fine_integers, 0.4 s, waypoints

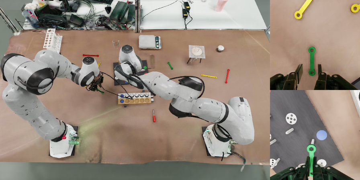R 460 128 72, 11 12 -99, -91 41 -5, 9. L 345 312 52, 1 0 -100, 83 -56 1, 35. Camera -300 28 1286, 45 0 -89, 0 -100 0
46042,12750,7218,-16162,25008,645,885,34547,31242,5193,27757,14657,107,3481

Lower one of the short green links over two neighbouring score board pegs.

46160,12891,5642,-16121,25046,768,23,34551,31227,5207,27750,14645,89,3541
